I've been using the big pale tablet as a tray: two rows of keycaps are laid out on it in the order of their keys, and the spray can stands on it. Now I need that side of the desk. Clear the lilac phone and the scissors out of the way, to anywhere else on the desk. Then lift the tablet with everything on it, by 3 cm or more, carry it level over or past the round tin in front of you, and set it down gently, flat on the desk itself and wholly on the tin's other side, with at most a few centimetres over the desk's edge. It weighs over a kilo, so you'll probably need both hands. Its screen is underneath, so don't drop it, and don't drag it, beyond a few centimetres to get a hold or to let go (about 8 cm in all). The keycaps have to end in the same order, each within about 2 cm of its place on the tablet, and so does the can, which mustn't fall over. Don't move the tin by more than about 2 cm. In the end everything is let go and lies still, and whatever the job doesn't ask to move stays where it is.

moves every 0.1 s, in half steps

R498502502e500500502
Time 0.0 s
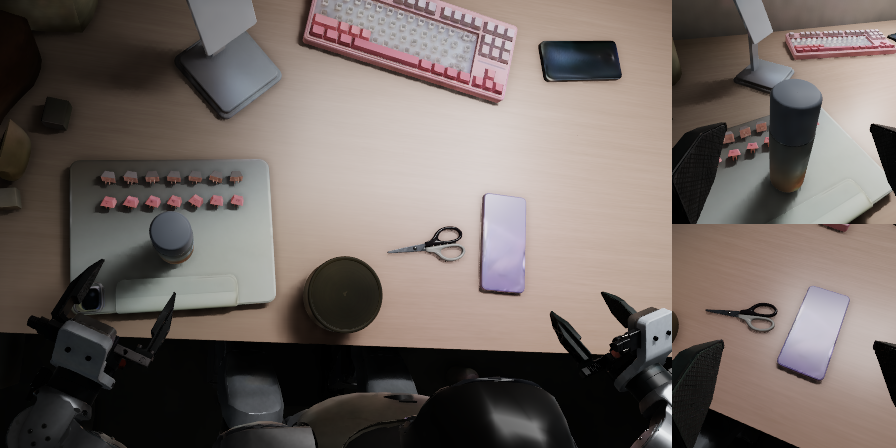C574 R616675255471560575595508530082e613666190 L480674264541527587591495459083e491682198

R497504510500496502500e502500504
R491510521502492504500e507500510
R486516533504490504500e511498513
R478520543504488506500e513498517
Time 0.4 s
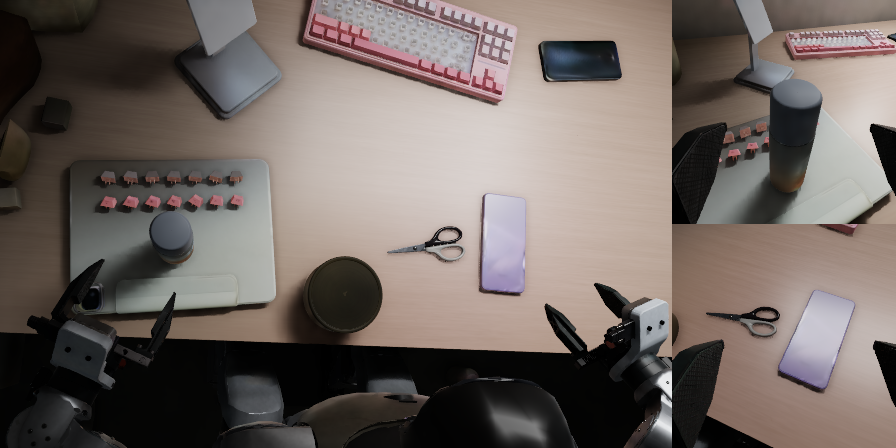C574 R615677259468559574594509534082e614666191 L480674264541527587591495459083e491682198

R473524554504486508500e517496523
R469528560505488512500e518496527
R467534562505492514500e516496527
R467538562505496516500e516494527
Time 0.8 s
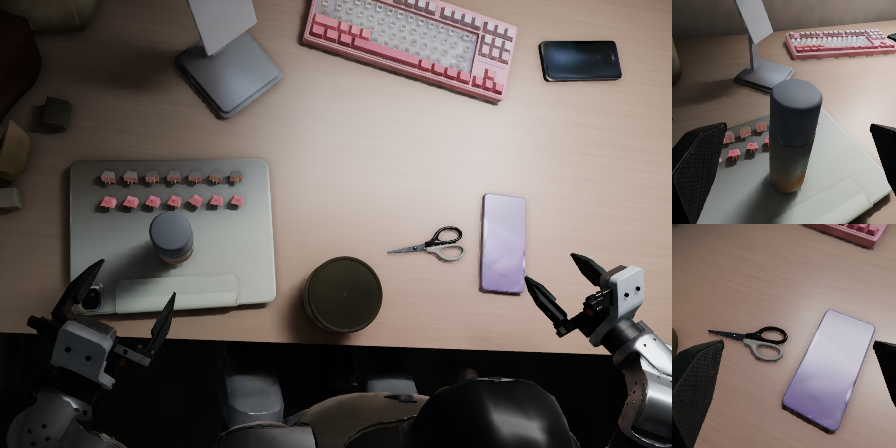C574 R611683269460555573591514539082e617665196 L480674264541527587591495459083e491682198

R471544560503502516500e516492527
R477550557499510516500e516492527
R485556551497516514500e514492529
R496560544493522512500e514490527
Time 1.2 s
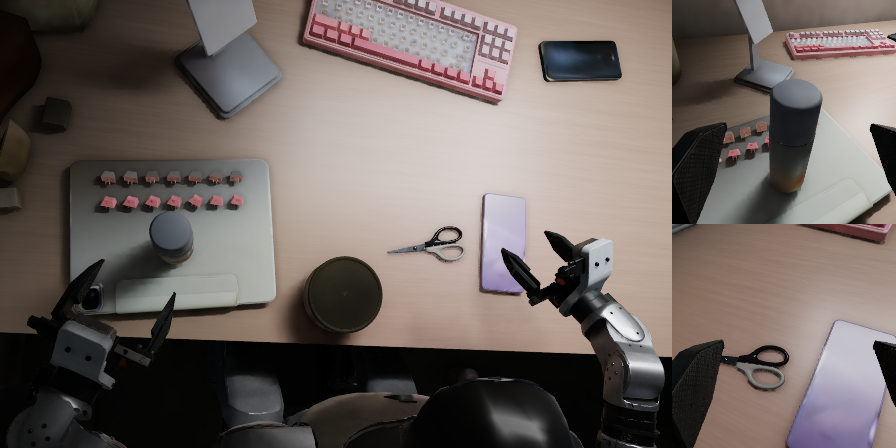C574 R608693279462554575592521532082e620664201 L480674264541527587591495459083e491682198

R508566534490528509500e511490525
R521566525488532505500e511490523
R531566516486534501500e509490522
R538560508486534499500e509490522
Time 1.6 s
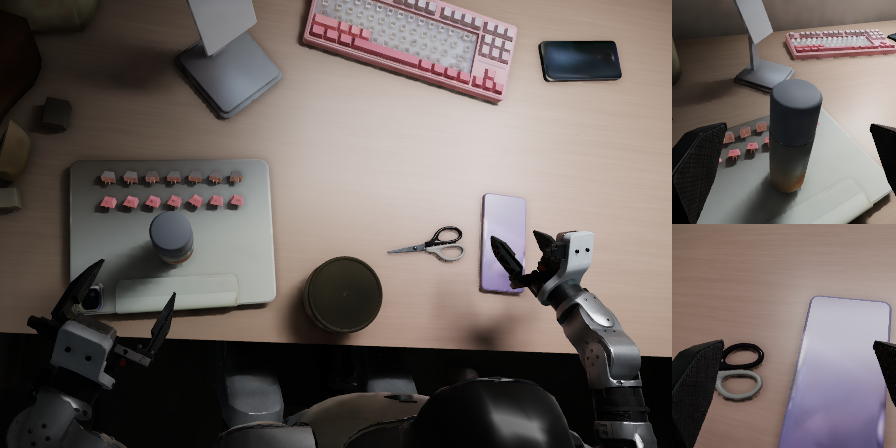C574 R612705282475560576596524512082e622662205 L480674264541527587591495459083e491682198

R542554502486532495500e507490518
R542544498490528493500e507492514
R534530498492522494500e505494512
R524516499496514496500e502496506
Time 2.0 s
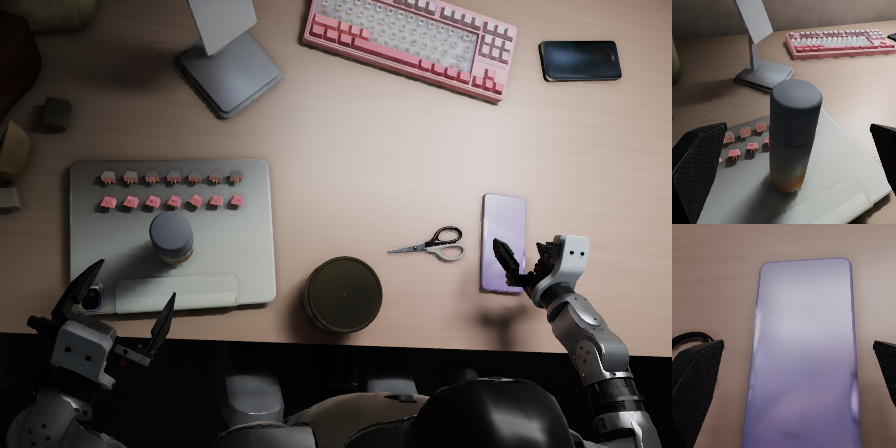C574 R618714281489567573598520496082e623661207 L480674264541527587591495459083e491682198

R512502503500508498500e502496504
R504492508
R501488510
R501488510
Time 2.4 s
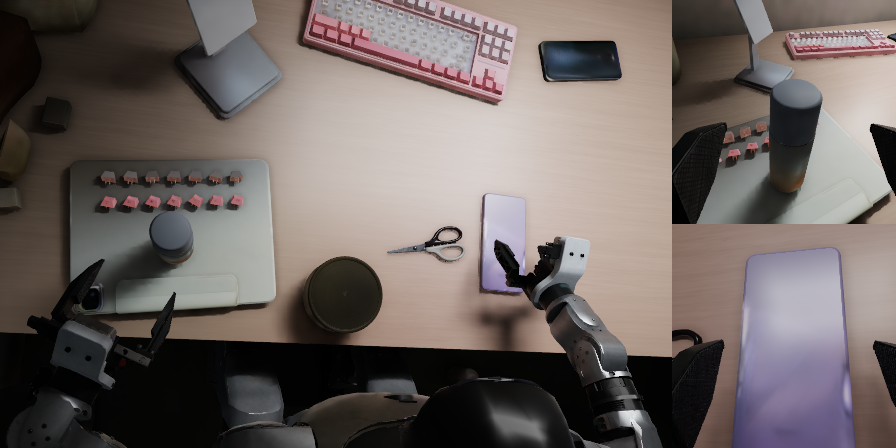C574 R620715280492568573598519493082e623661207 L480674264541527587591495459083e491682198

R501488510
R501488510
R498490508
R498492506
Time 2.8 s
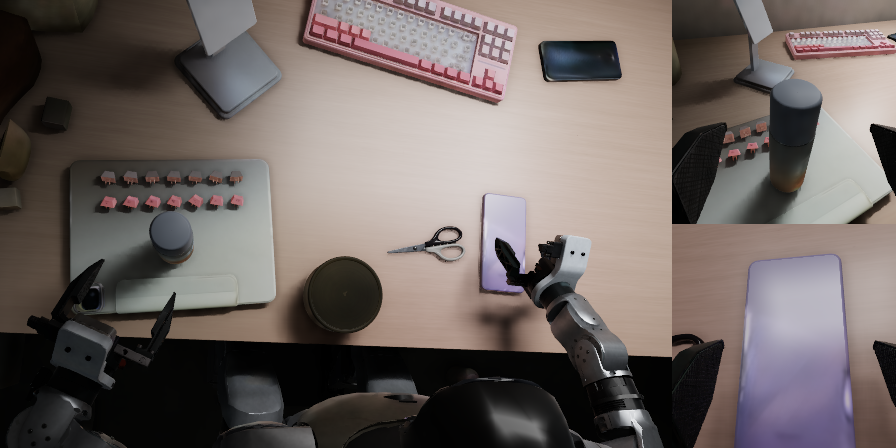C574 R619714281492567573598520493082e623661207 L480674264541527587591495459083e491682198

R500494504
R502498502
hold
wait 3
R502506502
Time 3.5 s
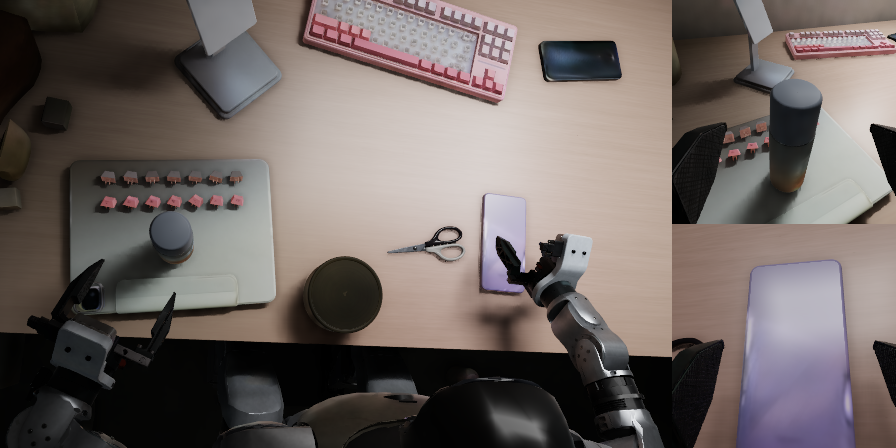C574 R620714282492567574598520493082e623661208 L480674264541527587591495459083e491682198

R502514504
R500530506
R500546502498502500500
R502544500
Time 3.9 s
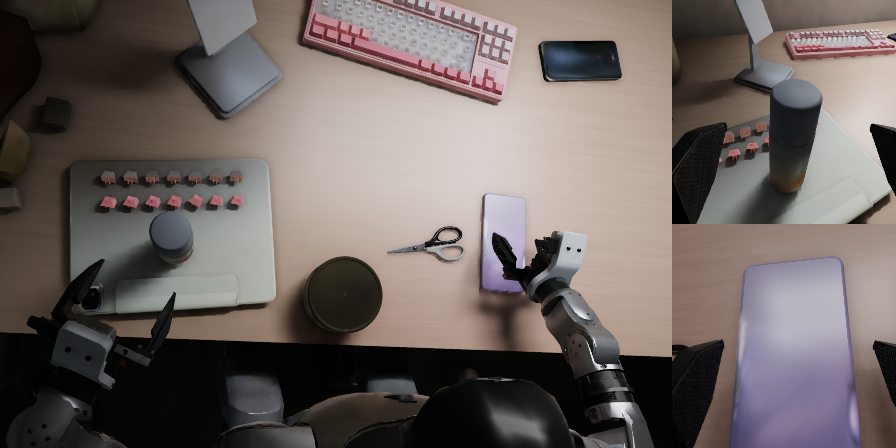C574 R620718283492566575597521492082e621664209 L480674264541527587591495459083e491682198

R502536496
R496522496
R488514497
R482508499500498498500
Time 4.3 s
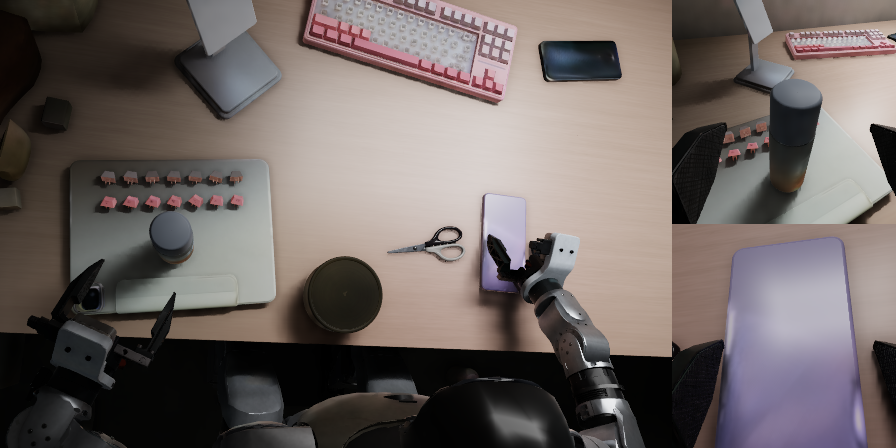C574 R619721283493567574598520491082e620666210 L480674264541527587591495459083e491682198

R478506499500498496500
R480506499499498490500
R482508499497498484500
R486512497497498482500
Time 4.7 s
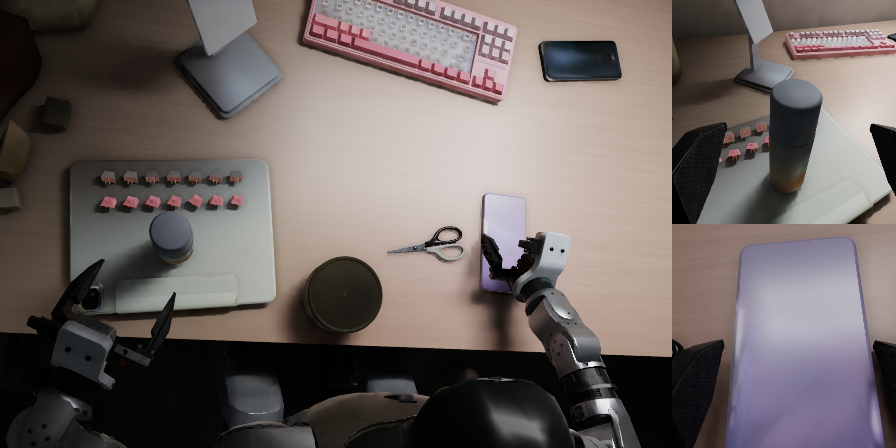C574 R618722283497567574598515491082e620667210 L480674264541527587591495459083e491682198

R484512497497498482500
R486512497497498484500
R486510499497496486500
R490510499497496490500
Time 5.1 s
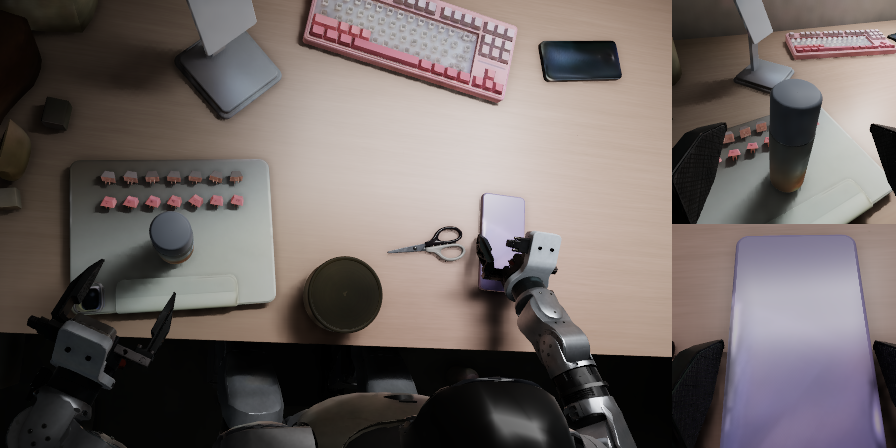C574 R617723283505568574599504490082e619668210 L480674264541527587591495459083e491682198

R490508497498496494500
R490506497498496498477
R490504497498498500477
R490504499498498500481
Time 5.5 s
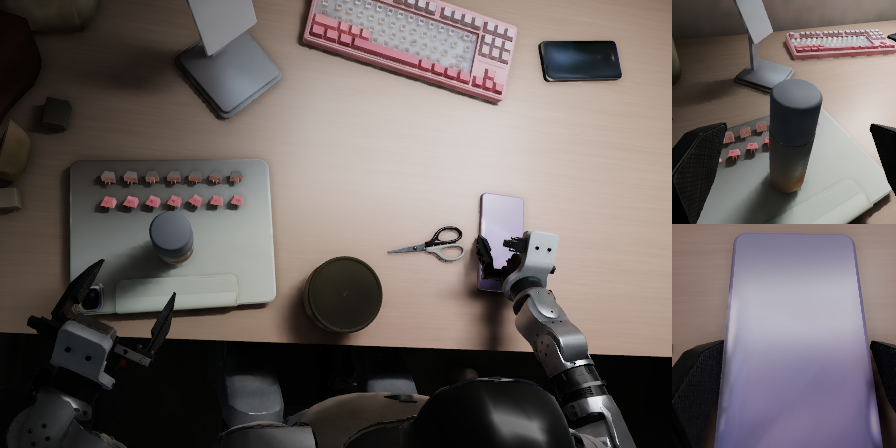C574 R617723283506568573600502491079e619669210 L480674264541527587591495459083e491682198

R490504497498498500481
R492504498500498500481
R498496496
R504486496
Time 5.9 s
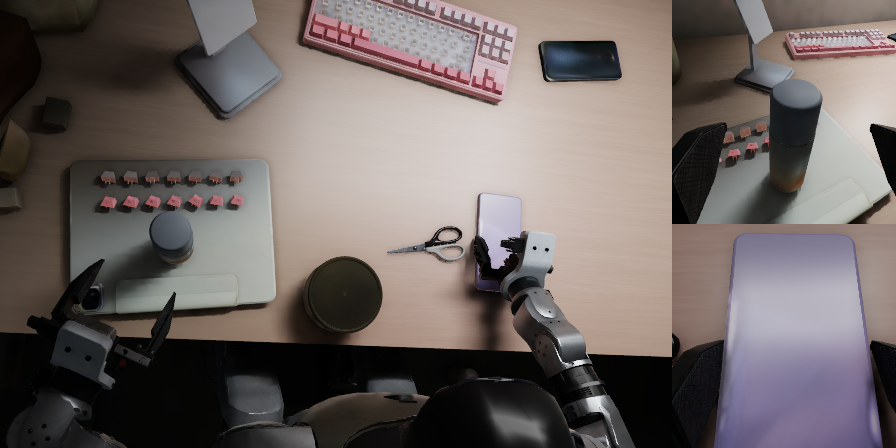C574 R616723283505568573600501492079e619668210 L480674264541527587591495459083e491682198

R523472489498502500490
R543460490500508500490
R544462496504510502490
R534468502506510502490
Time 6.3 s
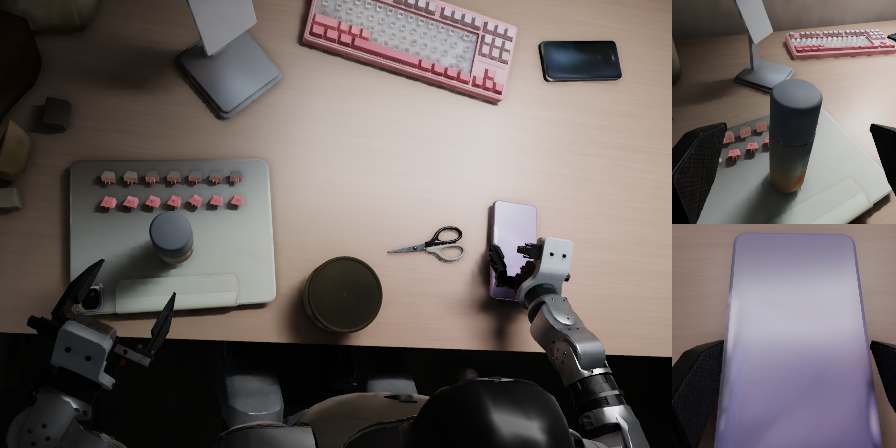C574 R621720280507570571599501489079e621664208 L480674264541527587591495459083e491682198

R520480505506506502490
R515484509506504500490
R509486510506504500490
R509486510506504500490
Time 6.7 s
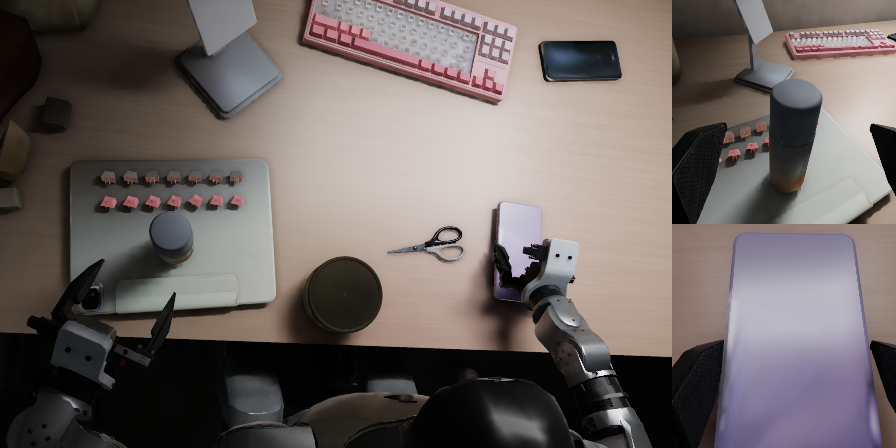C574 R622719279508570571599501488079e622663207 L480674264541527587591495459083e491682198

R509486510506502500490
R507488510
R506490506
R506494504
